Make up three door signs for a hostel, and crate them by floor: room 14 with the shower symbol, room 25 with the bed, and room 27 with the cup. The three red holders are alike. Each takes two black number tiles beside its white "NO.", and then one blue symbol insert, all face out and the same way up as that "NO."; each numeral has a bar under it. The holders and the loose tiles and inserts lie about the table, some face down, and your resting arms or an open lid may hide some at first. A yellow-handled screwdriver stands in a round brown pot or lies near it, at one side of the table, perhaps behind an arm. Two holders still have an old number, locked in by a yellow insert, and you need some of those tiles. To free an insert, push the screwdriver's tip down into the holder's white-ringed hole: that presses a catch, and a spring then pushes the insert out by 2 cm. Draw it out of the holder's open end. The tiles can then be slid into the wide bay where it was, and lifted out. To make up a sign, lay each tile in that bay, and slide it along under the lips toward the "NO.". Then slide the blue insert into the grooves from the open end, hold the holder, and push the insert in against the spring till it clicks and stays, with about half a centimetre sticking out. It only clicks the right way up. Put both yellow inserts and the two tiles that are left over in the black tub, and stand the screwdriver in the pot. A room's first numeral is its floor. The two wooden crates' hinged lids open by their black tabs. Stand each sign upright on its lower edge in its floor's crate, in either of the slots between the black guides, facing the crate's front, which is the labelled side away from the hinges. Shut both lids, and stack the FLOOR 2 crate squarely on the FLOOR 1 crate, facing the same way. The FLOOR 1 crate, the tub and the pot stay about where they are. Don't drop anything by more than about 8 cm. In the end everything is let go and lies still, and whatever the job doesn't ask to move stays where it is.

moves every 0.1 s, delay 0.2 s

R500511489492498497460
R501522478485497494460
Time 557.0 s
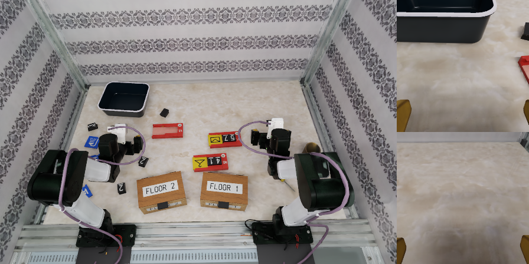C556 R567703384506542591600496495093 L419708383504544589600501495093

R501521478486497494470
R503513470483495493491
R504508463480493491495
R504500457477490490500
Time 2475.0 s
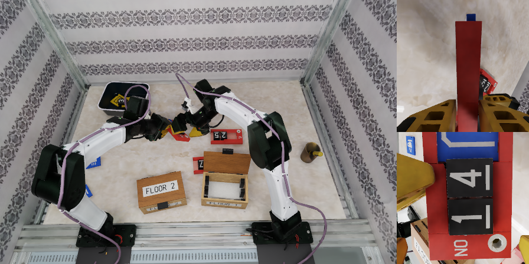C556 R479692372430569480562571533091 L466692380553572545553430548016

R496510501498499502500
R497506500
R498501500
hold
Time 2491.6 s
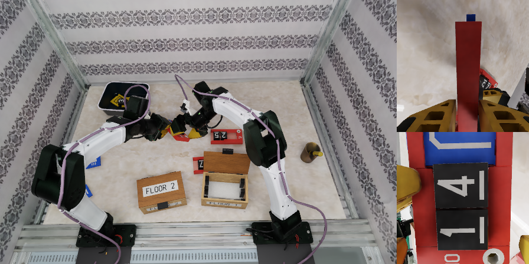C556 R477695372430567476559574532076 L466692380552573545553431550016

R500498500500500500490
R500498500500500500490
R500498500500500500490
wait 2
L499501500500500500522
L499501500500500500522
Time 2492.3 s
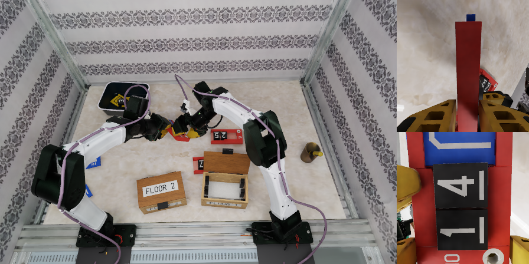C556 R477695372430567476559574532070 L466692380552573545553431550016

R500498501 L500501500500500500517
R499498502
R499498502
R499498502
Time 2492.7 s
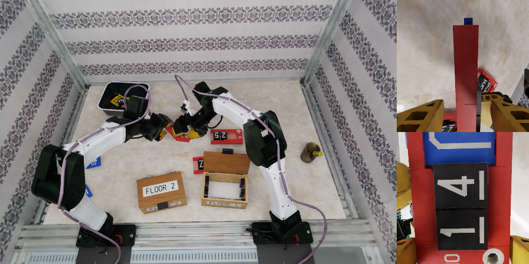C556 R478695372430567475560574531070 L466692380552573545553431550037

L493498492497500501500
L486496485495501502500
L478486478494500502500
L475481474494501502500
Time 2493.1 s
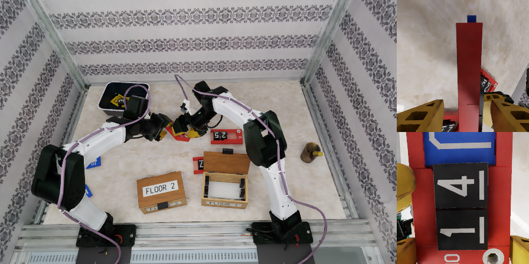C556 R477695372430567476560574531070 L466691379552573545553431550037

L475481475494501502500
L482484484495502502508
L489487493496502502508
L493486500498501501500
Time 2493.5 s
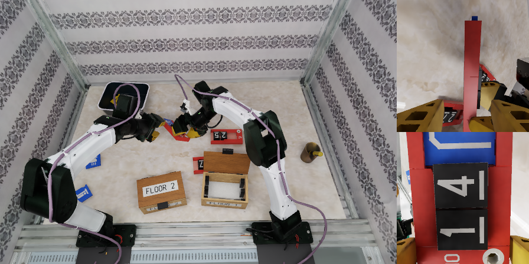C556 R477695372430567476560574531070 L459684374550574544552433553040

L495486502
L498493502
L500499502
L503504502
